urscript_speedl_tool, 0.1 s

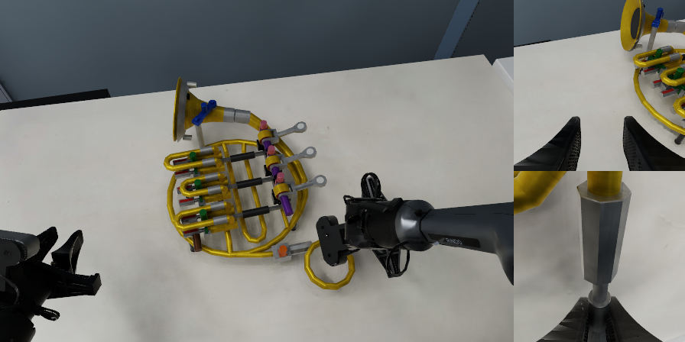R 229 681 331, 40 83 39, -20 -33 92, 11. L -269 541 245, 13 42 90, 99 0 -14, 31. Camera 736, 0 83 55, 100 0 0

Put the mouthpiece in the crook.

speedl(in_tool([0.008, -0.008, -0.007, 0.06, -0.04, -0.03]), a=5) # right
rq_move(255) # right
speedl(in_tool([0.000, 0.000, 0.000, 0.00, 0.00, 0.00]), a=5) # left
rq_move(175) # left
